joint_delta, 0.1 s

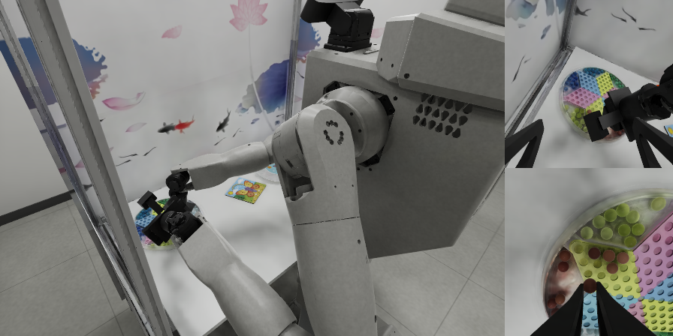R joints -50 8 82 61 34 -29 73, 486 310 59, 5 12 -99, 78 62 11, 13. L joints -42 22 25 -135 59 31 -17, 386 403 230, 89 4 -46, 21 -92 34, 89. Camera -262 582 830, 63 -54 -56, -65 -76 0

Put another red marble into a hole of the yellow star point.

R501517494466493528485497 L500499501500499499498501
